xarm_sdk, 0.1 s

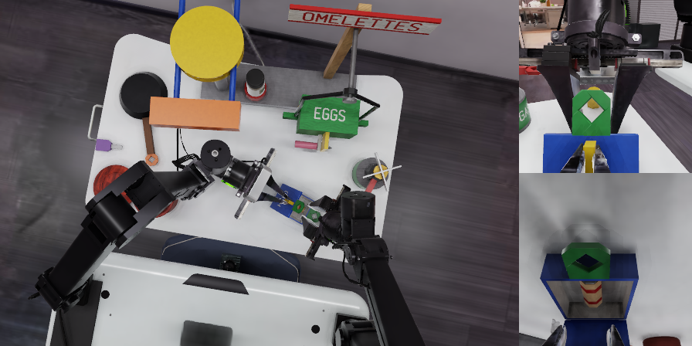R 239 -178 62, 18 47 -87, -94 34 0, 26. L 258 -122 93, -34 -94 -2, -94 34 0, 7. Camera 262 -67 999, 5 1 -100, 16 -99 0
right.set_servo_cartesian([238.8, -177.8, 62.2, -179.7, 30.1, -109.9])
right.set_gripper_position(252)
left.set_servo_cartesian([258.1, -121.7, 92.7, 175.8, -88.8, -105.5])
left.set_gripper_position(68)

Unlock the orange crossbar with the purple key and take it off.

right.set_servo_cartesian([216.9, -186.2, 88.5, -178.9, 30.4, -106.3])
right.set_gripper_position(596)
left.set_servo_cartesian([258.0, -121.7, 92.7, 175.0, -88.8, -104.6])
left.set_gripper_position(0)
